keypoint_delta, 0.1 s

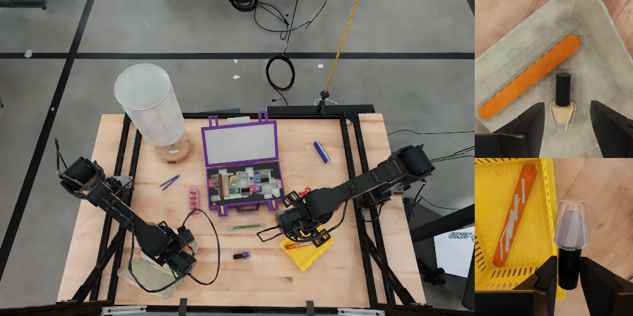R 205 965 197, 0 100 1, -56 0 83, 15. L -217 996 105, 0 100 0, 55 0 -84, 33. Camera 1055, -1 91 41, 100 1 0

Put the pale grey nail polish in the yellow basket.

R520500482492500513508501487 L500500500497500504502500497
